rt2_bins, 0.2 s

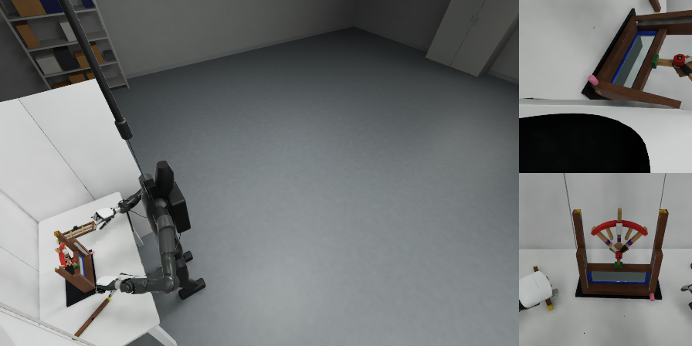R 412 -189 151, 59 54 -60, 41 44 80, 42, tips -61 121 175, -55 186 167, -41 122 106, -58 127 97, -85 124 93. L 460 262 83, 53 14 -84, 49 -85 17, 44, tips -5 120 188, -5 184 181, 5 124 115, 24 130 113, 45 130 116. Camera -29 1224 1692, -37 -59 -72, -84 53 0

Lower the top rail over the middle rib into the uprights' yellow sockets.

0 127 118 126 149 141 123 122 128 127 128 128 128 128 128 128 128 128 128 128 128 128 128 134 133 117 153 123 129 146 128 128 128 128 128 128 128 128 128 128 128 128 128 128 128
